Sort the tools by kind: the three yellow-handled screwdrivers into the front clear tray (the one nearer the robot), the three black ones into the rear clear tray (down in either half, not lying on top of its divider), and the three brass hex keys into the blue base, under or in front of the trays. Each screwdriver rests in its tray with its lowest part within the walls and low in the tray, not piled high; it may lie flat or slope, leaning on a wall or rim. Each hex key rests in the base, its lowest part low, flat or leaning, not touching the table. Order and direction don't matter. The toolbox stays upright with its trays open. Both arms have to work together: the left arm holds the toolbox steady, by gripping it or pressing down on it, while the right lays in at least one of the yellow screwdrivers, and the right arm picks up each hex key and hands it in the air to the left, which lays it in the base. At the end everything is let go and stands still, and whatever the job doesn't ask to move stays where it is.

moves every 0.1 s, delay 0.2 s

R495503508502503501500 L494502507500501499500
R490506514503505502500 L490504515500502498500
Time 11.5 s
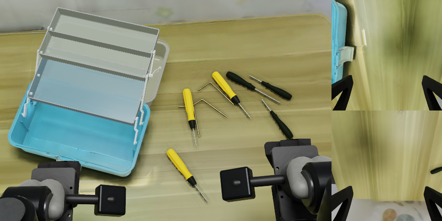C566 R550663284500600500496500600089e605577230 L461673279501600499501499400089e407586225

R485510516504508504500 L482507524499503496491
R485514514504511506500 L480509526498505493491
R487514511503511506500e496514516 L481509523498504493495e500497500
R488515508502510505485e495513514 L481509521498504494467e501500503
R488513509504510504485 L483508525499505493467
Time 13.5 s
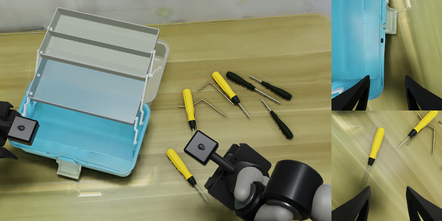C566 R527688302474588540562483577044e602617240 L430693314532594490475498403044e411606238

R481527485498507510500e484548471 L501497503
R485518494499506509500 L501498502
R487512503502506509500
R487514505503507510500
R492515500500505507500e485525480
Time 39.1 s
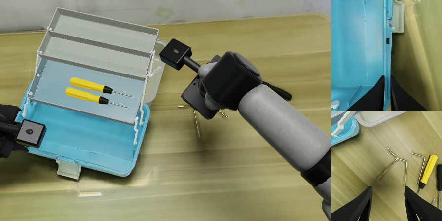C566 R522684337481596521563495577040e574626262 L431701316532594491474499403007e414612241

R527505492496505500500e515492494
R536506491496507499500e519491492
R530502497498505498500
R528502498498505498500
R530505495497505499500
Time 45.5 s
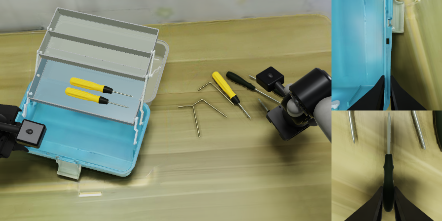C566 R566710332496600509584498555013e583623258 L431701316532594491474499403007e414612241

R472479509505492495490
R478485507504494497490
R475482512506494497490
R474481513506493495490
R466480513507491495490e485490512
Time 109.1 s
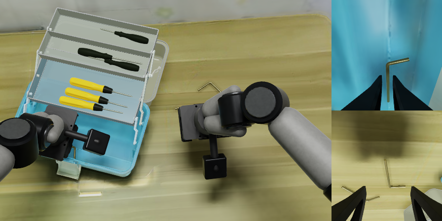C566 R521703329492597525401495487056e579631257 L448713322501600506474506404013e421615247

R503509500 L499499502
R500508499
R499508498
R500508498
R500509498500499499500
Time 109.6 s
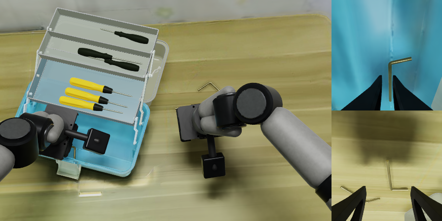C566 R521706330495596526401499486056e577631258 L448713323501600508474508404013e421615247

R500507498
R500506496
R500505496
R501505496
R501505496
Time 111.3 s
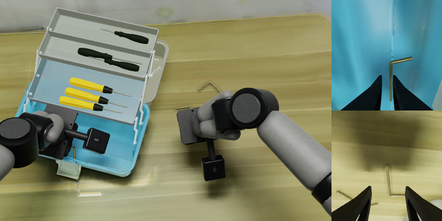C566 R521709330495596526401499483042e576632258 L448713323501600508474508404013e421615247

R500505498500497500493
R499504498
R500502499500498500500
R500504499
R500504500500498499500
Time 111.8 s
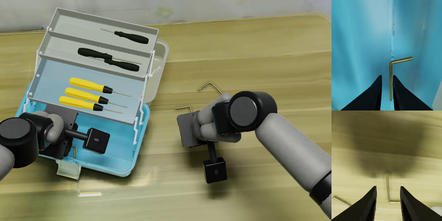C566 R521711329494596526402499480029e576632258 L448713323501600508474508404013e421615247

R500505500
R498504499
R499504501
R500505501
R499504500
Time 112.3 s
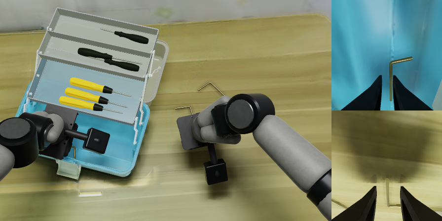C566 R521714329494596526403500478029e575633258 L448713323501600508474508404013e421615247

R498503500
R499504501
R499504501
R499503501
R498503501
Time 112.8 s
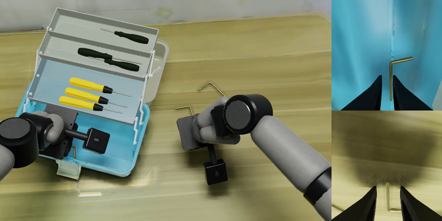C566 R522715329494597525403500477029e574633258 L448713323501600508474508404013e421615247

R499503501
R499503501
R500500500
hold
R500499500
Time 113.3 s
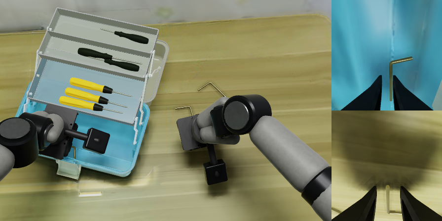C566 R521716329494597525403500477029e573633258 L448713323501600508474508404013e421615247

R500499500
R500498499
R500498499
R501499500500500500470
R501499501500500500470
R501499501500500500484
hold
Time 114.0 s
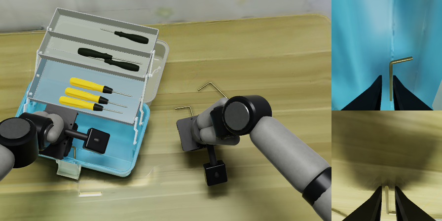C566 R521716329494597525403500477009e573633258 L448713323501600508474508404013e421615247

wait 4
R500491501 L500491499
R500483501 L500481499
R500480501499503504497 L499469499
R498481500497505508497 L498465496
R501487500497505507497 L498472495
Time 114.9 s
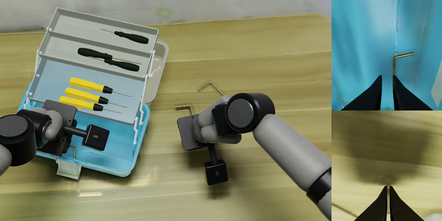C566 R521714328493597524403499478003e575632258 L448709324501600510474509404013e420613246

R500487500496507509497 L498476495498500497500
R496483499495509513497 L499478494498501493500
R496481499494511515497 L501477493498502487500
R498484497492511514497 L503476496500502483500
R496485495491510513497 L510480496501502481505
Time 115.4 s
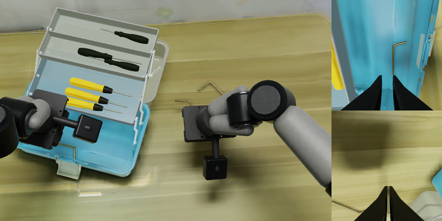C566 R519705327476596517403477491003e579630257 L448694323508599509474510404013e415604243

R495484496491510513498 L516487492500503480505
R497485496491510513497 L522493489499504479507
R497485496491510513497 L523493492500503480505
R496486496490510513497 L521495493500502480506
R496487495489510512498 L520496493500502480505
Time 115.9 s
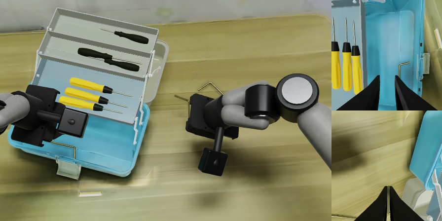C566 R515696325457590508411456509003e583628256 L455685322538592510474521406018e411603238

R496486496488509512498 L520498493501501480506
R497487495487509512498 L523497493501501480505
R496487495487509512497 L524497493501502480500
R495487495487508511498 L524496494501502480500
R495489493487507511498 L525496494501502479500
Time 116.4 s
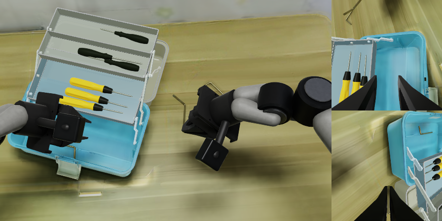C566 R511687321436576498428440535003e586627254 L467682319569572511480533408027e410610236

R495489493486507511498 L525496493501502479500
R495488493485507511498 L525496494501502479500
R494490492485506510498 L525496494502502479500
R494490492485505510498 L525496494502501479500
R494490492484505510498 L525496492501502479500
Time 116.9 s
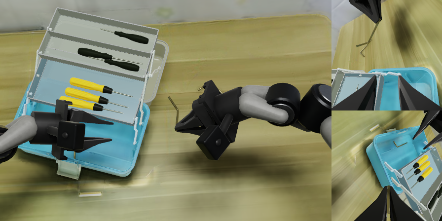C566 R507678318420560490446438558003e588627253 L479679318589543511491543410027e414622237

R497497494490503505498 L516498494500502487500
R498498495491502505498 L514498496501501489500
R496495494490502506498 L514495497502501488500
R495495494490503506498 L514496497501501487500
R497499495494501503498 L511500495500501492500
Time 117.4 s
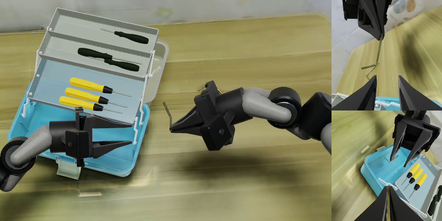C566 R505672316412545484459445572003e589627252 L488677316598518511501548412027e420633237

R498498496495500502498 L508499498500500495500
R496496496496500502498 L507497500501500496500
R496497496496500502498 L507497500501500496500
R496497496497500502498 L506498500501500496500
R497498497497500502498 L505500499500500497500
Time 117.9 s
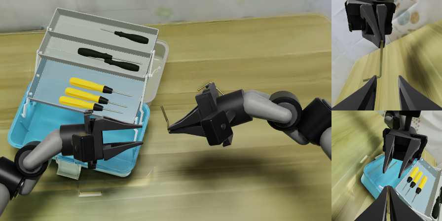C566 R504671315410539483463450578003e589627251 L492677315599508510505548412027e424638238

R497498496497500502498 L505499499500500497500
R497498495496500501498 L506498499500501497500
R497499495497500501498 L504499499
R498500497
R499500498
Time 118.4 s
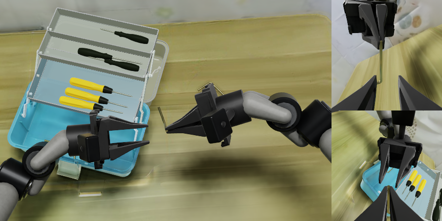C566 R503668314408535482466452581003e590627251 L495677316599504510507548413027e427640238

R499500498
R499500498
R498500498
hold
hold
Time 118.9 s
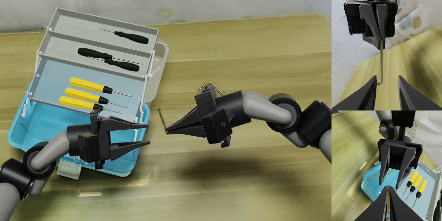C566 R503668313408535482466453581003e590627251 L496677315599503510507548413027e427641238

hold
L508498503
L514497506
L515497506501500500500
L512499505
L510501504
L509501503
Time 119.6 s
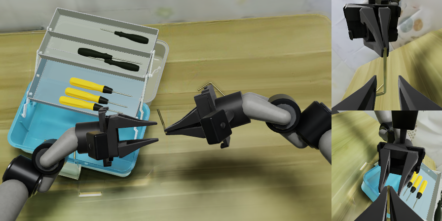C566 R503668313408534481466453581003e590627251 L500675316600501509507549413027e429641240

L508501502
L507501501
L507501501
L508501501
L508501501
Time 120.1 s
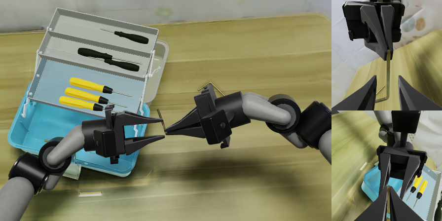C566 R503668313408534481466453581003e590627251 L502675318599501510508549413027e430642240

L507501500
L505501500500501501473
L503501500500501501473
L503501500500500501486
L502500501
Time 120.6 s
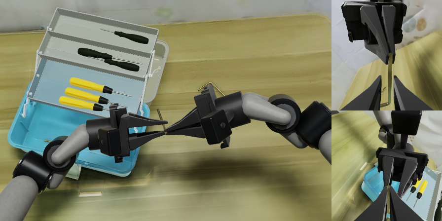C566 R503668313408534482466453582003e590627251 L504675318600501510508549413009e431642241

L502500501
hold
hold
hold
hold
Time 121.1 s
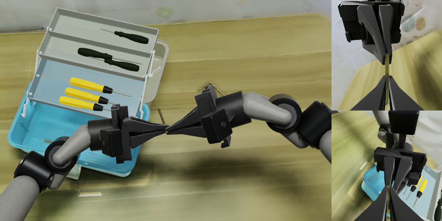C566 R503669314408535482466453582003e590627251 L505676318599502510508550414003e431642241

hold
R500500499500499500517
R500500499500499500517
R500500500500500500514
R500498502 L500500498
R501499502 L500500498
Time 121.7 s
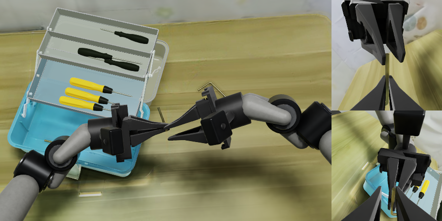C566 R503669313408535480465454581018e590627251 L505676319599502511508549413003e431642241

L501500498
hold
R509496503 L492500498
R518493504 L483501498
R524497506498501496500 L478502499499500506497
R527499511496504492500 L478504500498500512497
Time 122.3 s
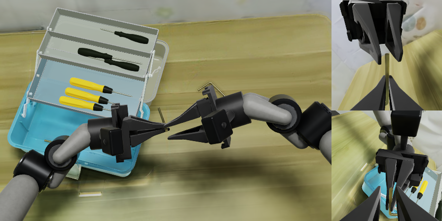C566 R504668313408534481466454582019e590626251 L504675318600502510507549413003e430641241

R525504514492507488505 L479504502497499517497
R523509513490509486505 L481504503498499519497
R518511510489509486512 L480507501498499520497
R516510512490510487509 L479508502497499520497
R516511514491511487514 L480507502497499520497
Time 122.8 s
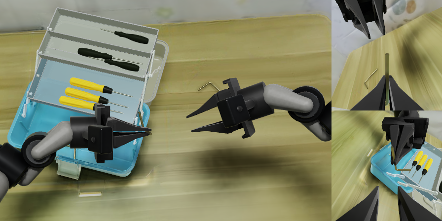C566 R514670318413546485468469590025e594619250 L495678317596526509496545411003e421631239

R515512513491512487509 L480506503498499520497
R514512513491513488513 L481506503498498520497
R515511514492513488509 L480507503498498520497
R515512514492513488513 L481507502498498520497
R514512513493513488509 L481507502498498520497
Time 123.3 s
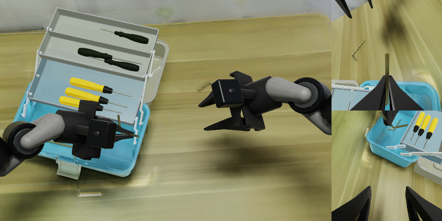C566 R521678324423563493483491598045e595613251 L486682317582557507483535408003e415618239

R513512513493514489505 L482507501498499520497
R512512514493515490500 L482507501498499520497
R511511514494515490500 L482507502498499519497
R513512514495516490500 L482507502498499519497
R514513514495516490500 L483509502498498520497
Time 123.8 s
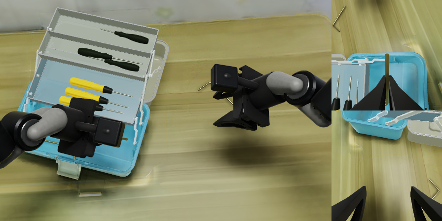C566 R528685330436577501507504600056e593610253 L478686317557582506476524406003e413609240

R514514513495517490500 L487508501498499519497
R513514513496517491500 L490508501498499518497
R512514513496517492500 L488509502498498519497
R513514513497518492500 L489510501499498519497
R512513514498518492500 L490511501499499519497
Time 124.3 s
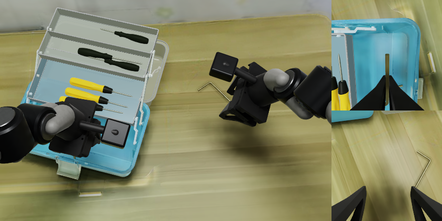C566 R534692337452587512536508593056e589611257 L468692317526596502474510404003e416604244

R510514514498518493500 L492514502499499516497
R510518511498518493500 L494517503499498512497
R506518508499516494500 L496523501499499506497
R503514506499513496500 L498525500
R502512504499510498500 L498524499
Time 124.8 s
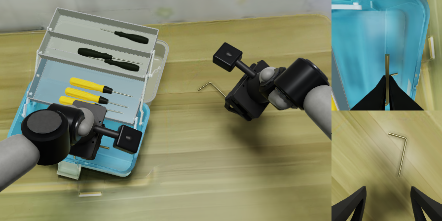C566 R540699344469593522564502577056e583615261 L465698317500600500474500403003e422606249

R503510503499508498500 L500519500
R503507501499505498500 L501510502
R501506501499503499500 L500509502
R501507502 L500509502
R502508502 L500509502
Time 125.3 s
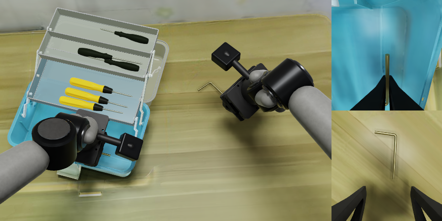C566 R540703346476594526573499569056e578619262 L464707316499600499474499403003e424611251

R502507501500502500500 L500507503
R501505502e497507499 L500506504
R501504503 L499505504
R500505502 L500505503
R499505501500501500500 L499505503
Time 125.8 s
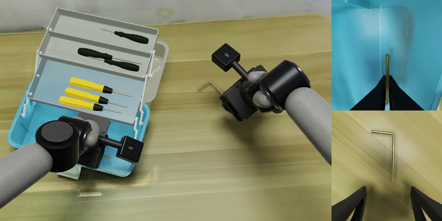C566 R541706346477594526575499567056e576621263 L464711316499600499474498403003e425613251

R501504502 L500504503
R501503501 L499502503501499500514
R502501502 L499500503501499500511
R502500502 L499500504501500500509
R502500502 L499500503
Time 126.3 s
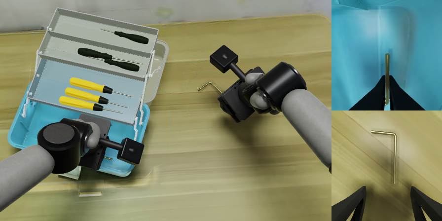C566 R540707346477594526575500566056e575622263 L464713316499600499474498403009e426614251

R502500502 L499500503
L499500502
L499500502
hold
hold
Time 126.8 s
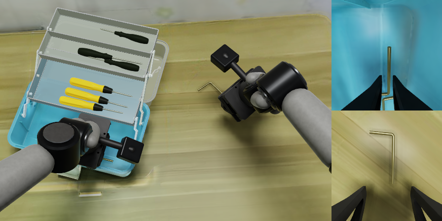C566 R540707347477594526575499566056e575622263 L464713316499600499474499403013e426614251

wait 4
R499502500499500500495
R499503501499500500495
R498503502500500500483
R498502503501500500487
R499504503500500500494
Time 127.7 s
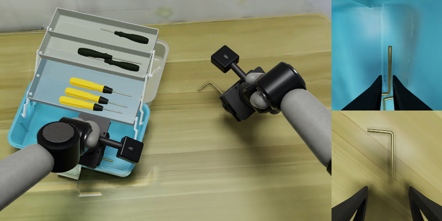C566 R541709347478594526575499566047e574623263 L464713317499600499474499403013e426614251

R499505502
R498504502499500501493
R497503503500499501493
R498503503500499500495
R498503503
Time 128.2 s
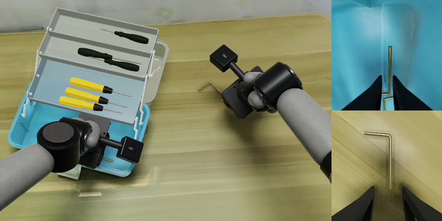C566 R540711348478594526576499566032e572623264 L464713317499600499474499403013e426614251

R498501502
R498500503
R499502503
R498503503
R497501503
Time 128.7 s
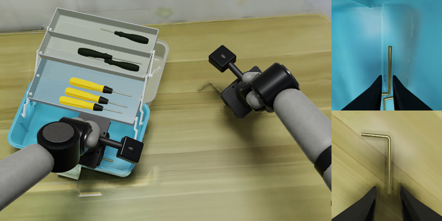C566 R540712349478594526575499566030e570624265 L464713317499600499474499403013e426614251

R497502502
R498502502
R498502502
R498502501
R497503501
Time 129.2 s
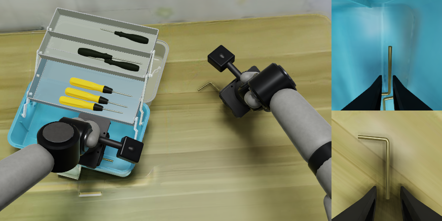C566 R540714350478594526575499566030e567624266 L464713317499600499474499403013e426614251

R498503501
R498503500
R498503500
R498502500
R497502500
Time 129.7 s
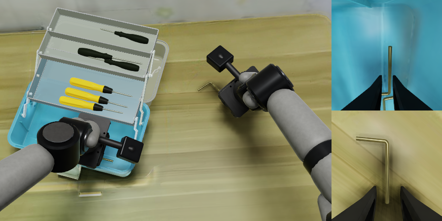C566 R540716351478594526575499566030e565624266 L464713317499600499474499403013e426614251

R498502500
R500500500
hold
hold
hold
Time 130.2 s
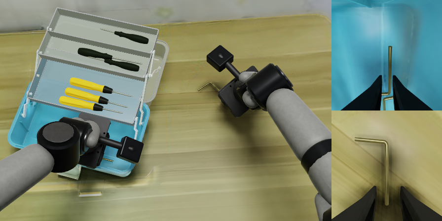C566 R539716351478594526575499566030e564624267 L464713317499600499474499403013e426614251

R500500500500500500470
R500500500500500500470
R500501500500500500484
hold
hold
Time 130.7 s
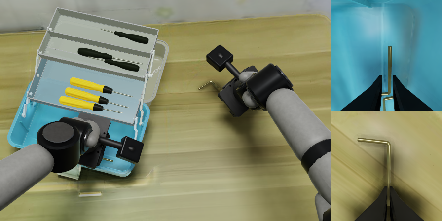C566 R539716352478594526575499566003e564624267 L464713317499600499474499403013e426614251

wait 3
R500494499 L500490500
R501488499 L500481500
R499480498498501503498 L501469499
R499474498496502507498 L498463498
R496471496495502510498 L497468497501501497500
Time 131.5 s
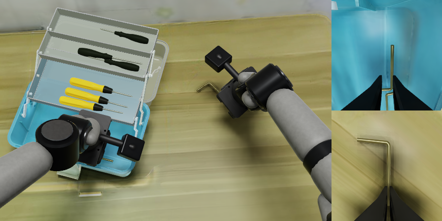C566 R538715350476594525575501566003e566624266 L465708318500600501473501404013e425612251

R492473492494501512498 L498476496503504494500
R491477488493501512498 L497481497506507490500
R491479487493502512498 L499480498509509488500
R488480487493502513498 L500479499510509487500
R487481486492502513498 L502482496509509488500
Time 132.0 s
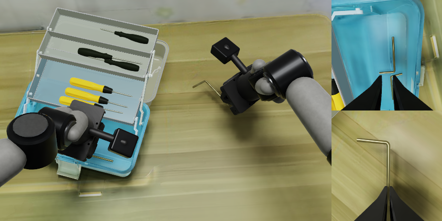C566 R534704345460590515575523563003e573621265 L465695318510599508466511407013e418603246

R487484484492502512498 L508485495510509488506
R486484484492501513498 L512486495511509488506
R485486482491501513498 L516488495511509488508
R486487482491501513498 L515489496512509489505
R485487482492501513498 L517490495513509489507
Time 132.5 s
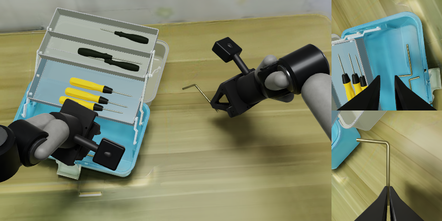C566 R527696338441581505569547556003e577620263 L469686318533591524456537418019e412599238

R485488481491501512498 L518492495513509490505
R485488480491501512498 L519493495513508490505
R484487481491501513498 L520492495513508490500
R485488481491500513498 L520492494514508490500
R485489481491500512498 L519493495514508490500
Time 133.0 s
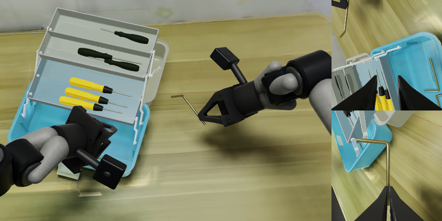C566 R520692330427568496559566546003e580622261 L477682317551578537453561436026e410601235

R484487481491500512498 L520493495514507490500
R484486482491500512498 L519494496514506491500
R491491489494500508498 L514496496509504495500
R493492490495499507498 L513497497508503495500
R492491490494499507498 L513495499509503495500
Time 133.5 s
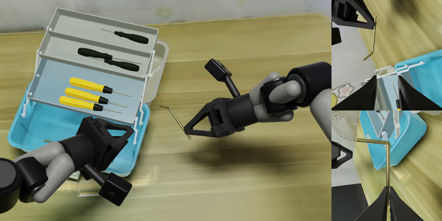C566 R512687320414550486543584533003e581625259 L486679316567557548458582462027e410606234

R492491490494500507498 L513497499508502495500
R493493492496500505498 L509499500506501496500
R495494493497500504498 L508499502505500497500
R494493494498499503498 L506500504504500498500
R496494495498499503498 L505501504
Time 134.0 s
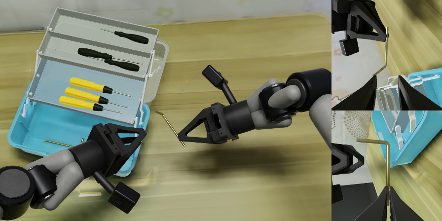C566 R509684316410540483535590526003e581627258 L492677315574545551462589476027e411611234

R497495495 L504501504502500499500e500512498
R496494494498500502498 L505500503e500513497
R496494494498500502498 L507502499501500499500
R498496496 L510502495
R500497498 L506501498
